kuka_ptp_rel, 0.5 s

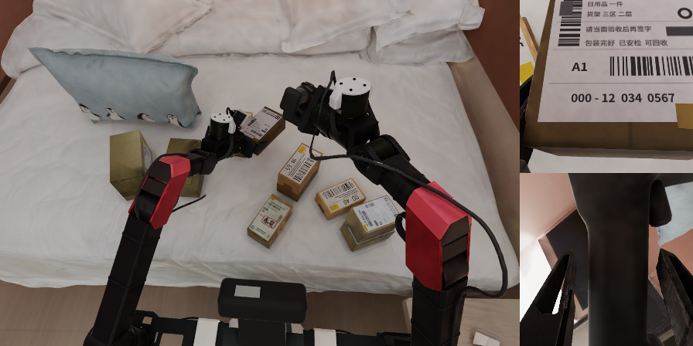R joints 29 119 -113 7 2 123, 507 -48 430, 81 51 -27, -50 37 -79, 44. L joints -20 143 -103 -14 -14 4, 584 72 179, 70 -52 -48, -56 -82 7, 84. Camera 3 -6 919, 52 6 -85, 8 -100 -2

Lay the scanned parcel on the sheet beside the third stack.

R: GRIP(0.0)
L: PTP_REL {A1 -4.83, A2 9.15, A3 -1.77, A4 -9.16, A5 16.49, A6 -6.16}
L: GRIP(43.4)
